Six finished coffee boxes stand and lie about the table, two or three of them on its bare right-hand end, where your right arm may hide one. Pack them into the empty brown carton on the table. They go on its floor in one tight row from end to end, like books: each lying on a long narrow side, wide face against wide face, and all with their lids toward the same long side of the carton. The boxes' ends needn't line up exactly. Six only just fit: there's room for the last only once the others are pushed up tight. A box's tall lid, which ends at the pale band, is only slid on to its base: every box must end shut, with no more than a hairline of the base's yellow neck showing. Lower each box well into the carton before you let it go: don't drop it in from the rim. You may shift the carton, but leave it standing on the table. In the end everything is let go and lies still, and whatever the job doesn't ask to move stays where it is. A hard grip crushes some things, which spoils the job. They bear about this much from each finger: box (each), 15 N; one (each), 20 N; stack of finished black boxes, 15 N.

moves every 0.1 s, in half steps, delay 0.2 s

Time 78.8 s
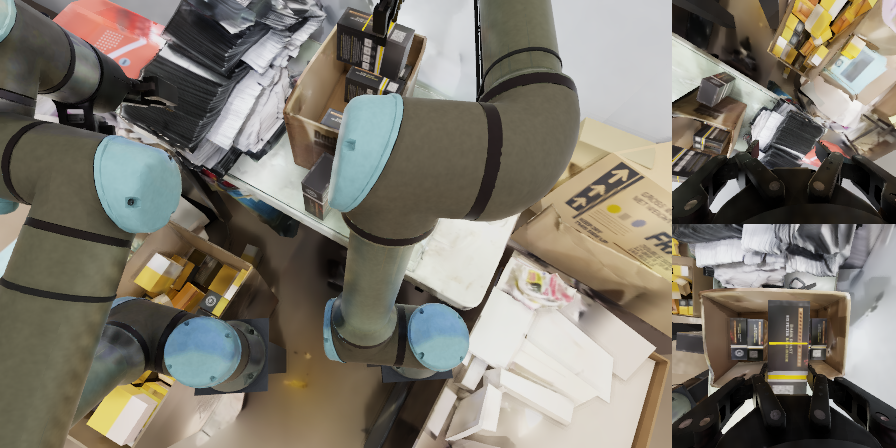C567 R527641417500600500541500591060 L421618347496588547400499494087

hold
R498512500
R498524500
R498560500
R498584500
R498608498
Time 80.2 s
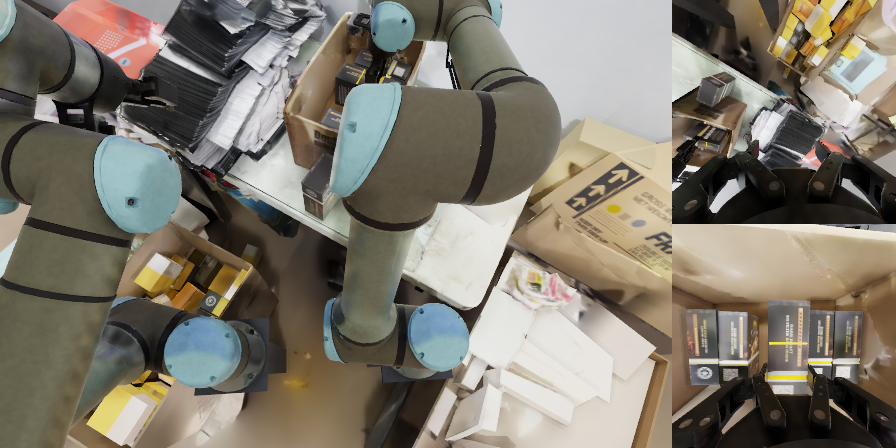C567 R527683418500600500541500591060 L421618347496588547400499494087

R509528518
R507508512
R504502506
R502500500
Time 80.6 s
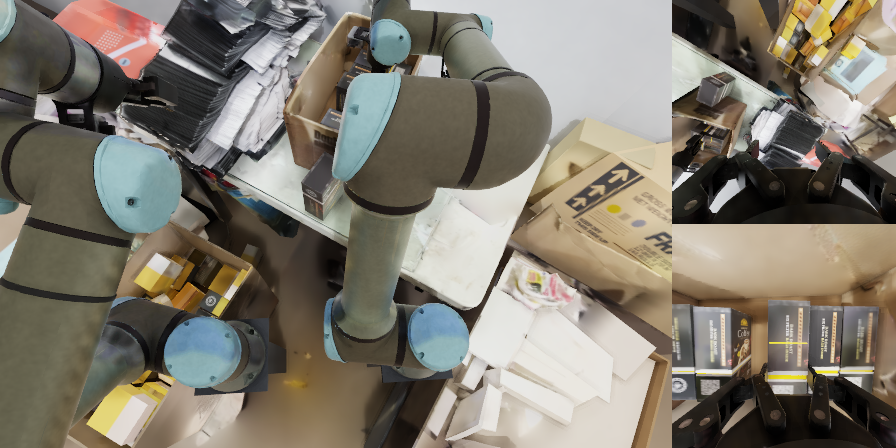C567 R528691421500600500541500591060 L421618347496588547400499494087

R502500498
R495500482
R489498468
R480498453
R476498451
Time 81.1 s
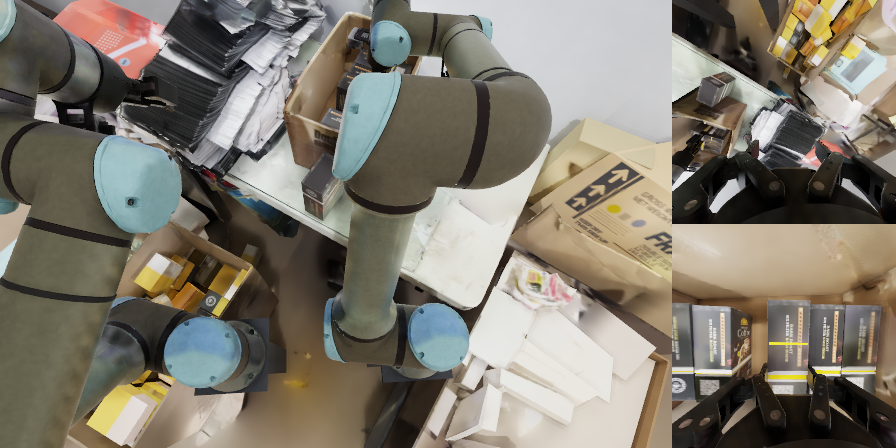C567 R527691419500600500541500591060 L421618347496588547400499494087

R476498449
R478496451
R482498461
R485498469
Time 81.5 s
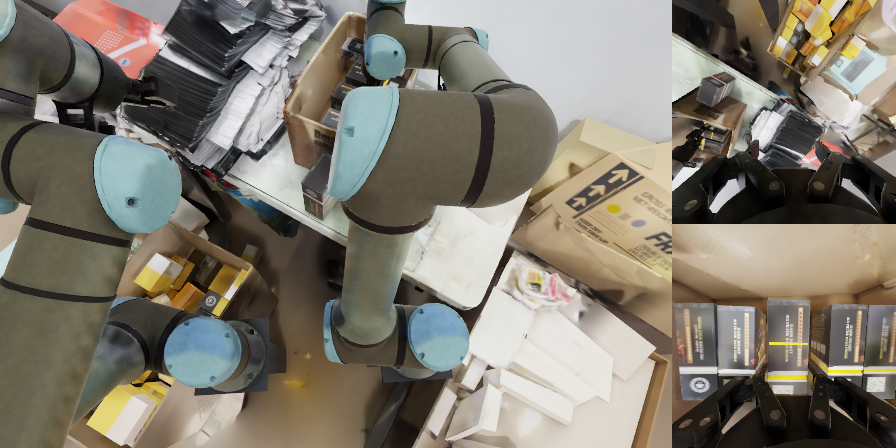C567 R524691411500600500541500591060 L421618347496588547400499494087

R491498482
R493498488
R498498498
R500500502
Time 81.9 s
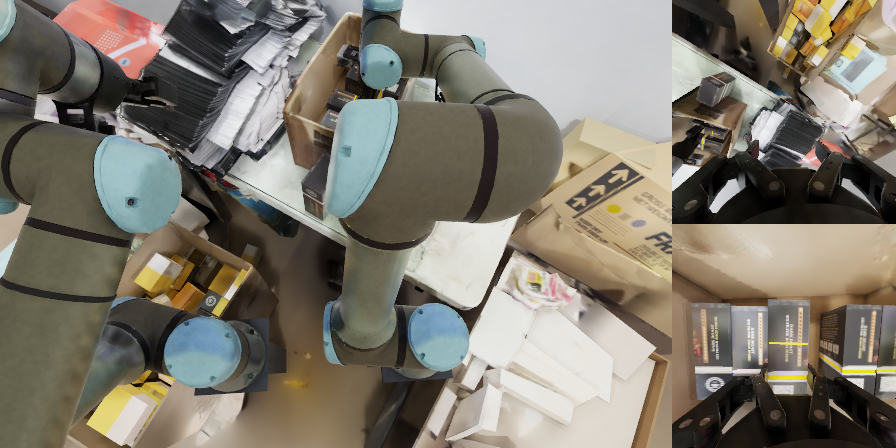C567 R521691406500600500541500591060 L421618347496588547400499494087

R500498502
hold
R500498500500498500508
R500500500500498500508
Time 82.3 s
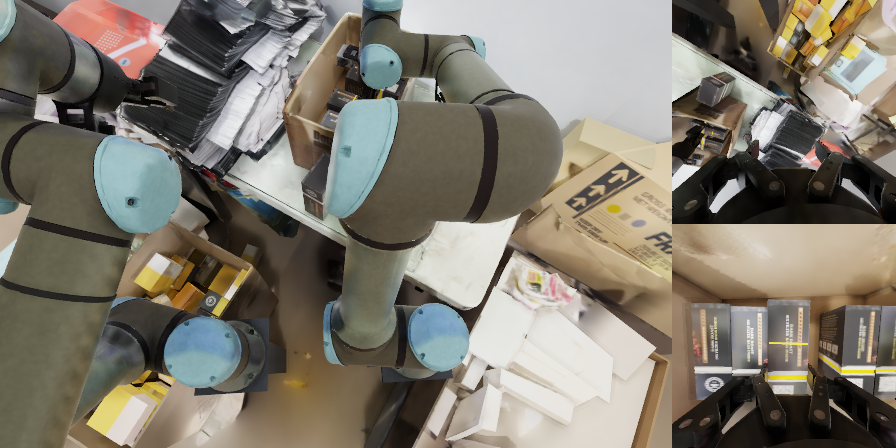C567 R521691406500600500541500591060 L421618347496588547400499494087

R500500500500498500508
hold
hold
hold
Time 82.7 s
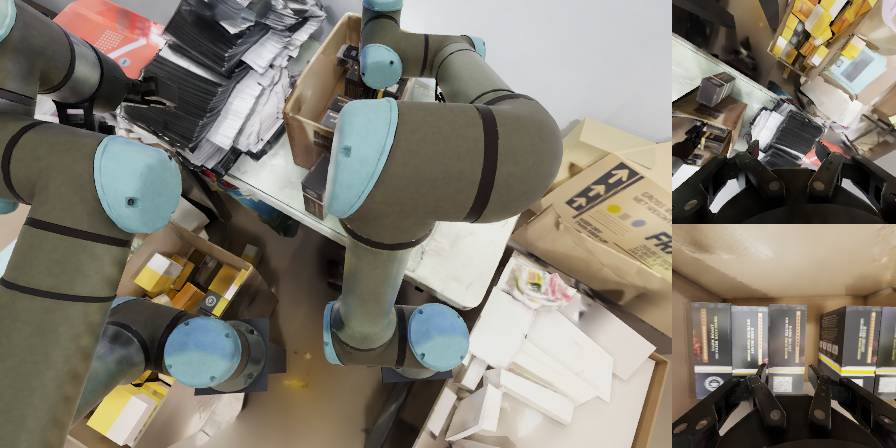C567 R521691406500600500540500592068 L421618347496588547400499494087

R500486500
R498472498
R487426479500486500520
R476390457500472500520
R459368426502448500520
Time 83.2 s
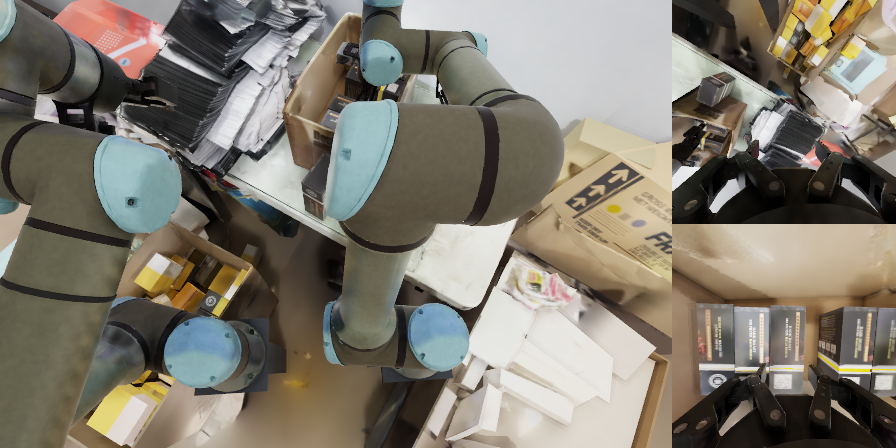C567 R521688405500600499539501592068 L421618347496588547400499494087

R452374410502438500508
R443384394500428500500
R443388392500428500500
R435416381500418500500
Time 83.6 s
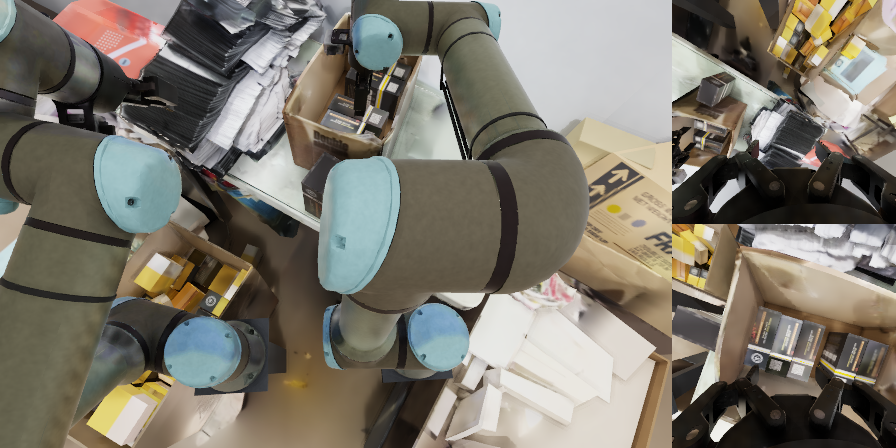C567 R514666392500600500509500600088 L421618347496588547400499494087

R430442373502412502500
R428506365500410500500
R430546369500414500500
R434582379500420500500
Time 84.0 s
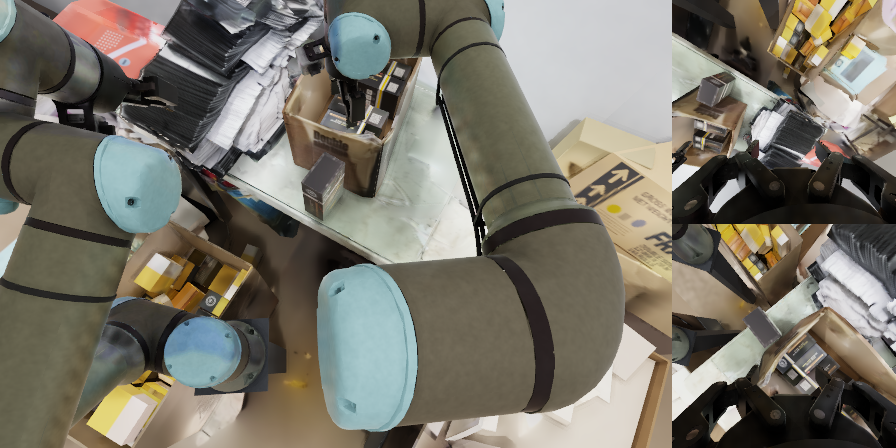C567 R502652370500600500458500591088 L421618347496588547400499494087

R441588389500424500500
R461566426500450500500
R476538457500470500500
R491512488500492500500
